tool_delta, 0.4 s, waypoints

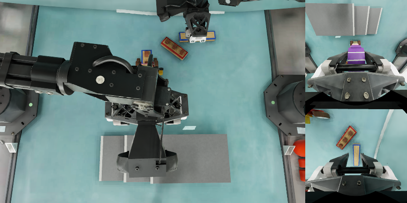R 137 614 372, 1 100 -2, -5 2 100, 44. L -6 458 71, 0 100 -1, -100 -1 -3, 56. Camera 668, 1 98 21, 100 -1 0

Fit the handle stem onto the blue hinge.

R496510520499500499500 L499499502499500500459
